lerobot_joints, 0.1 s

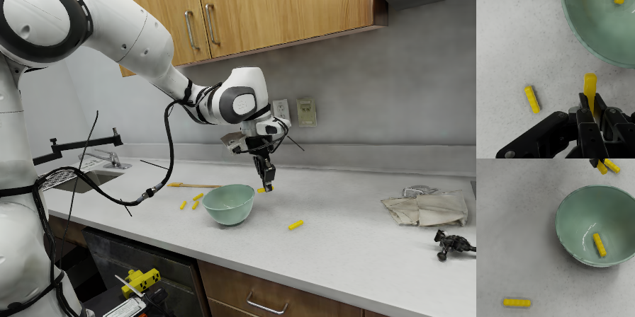R joints -8 11 13 -121 -3 133 29, 577 45 110, 2 0 -100, 36 93 1, 10. Camera 118 -556 467, 50 80 -32, 80 -57 -17
{"j1.pos": -8.0, "j2.pos": 10.9, "j3.pos": 12.8, "j4.pos": -120.5, "j5.pos": -3.4, "j6.pos": 132.9, "j7.pos": 28.9, "grip.pos": 12}

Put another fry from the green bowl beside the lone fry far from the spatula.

{"j1.pos": -8.6, "j2.pos": 18.3, "j3.pos": 10.9, "j4.pos": -115.1, "j5.pos": -5.3, "j6.pos": 133.2, "j7.pos": 28.9, "grip.pos": 0}
